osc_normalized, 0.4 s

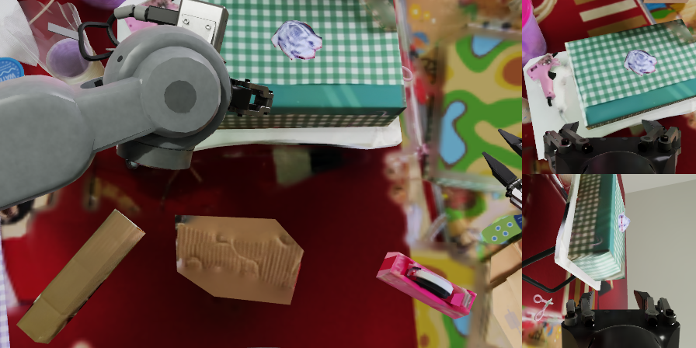R 517 -383 354, 80 54 -24, 26 4 96, 60. L 573 19 428, 40 -10 -91, -24 -97 0, 93. Camera 298 -9 1055, 25 -3 -97, -1 -100 3

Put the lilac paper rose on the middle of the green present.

[0.000, 0.000, 0.000, 0.000, 0.000, 0.000, -0.24, 0.008, -0.006, -0.003, 0.000, 0.000, 0.000, -0.95]
